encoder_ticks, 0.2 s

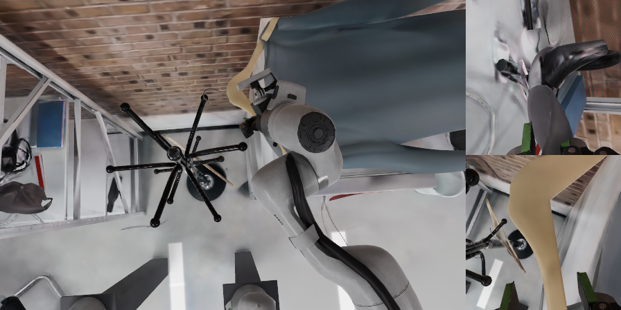R joints 85 -48 -71 -110 -41 114 -7, 610 -347 1580, 36 21 -91, 50 -87 0, 57. L joints 48 42 9 -120 -112 119 75, 460 710 1142, 89 -7 -45, 44 -12 89, 23. Camera 380 -268 2419, 15 -1 -99, -7 -100 0
3019,1507,1240,802,1585,3350,1971,57,2592,2528,2150,677,777,3406,2901,23

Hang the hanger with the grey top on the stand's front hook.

3060,1503,1183,784,1568,3406,1972,56,2572,2574,2143,728,780,3429,2897,0
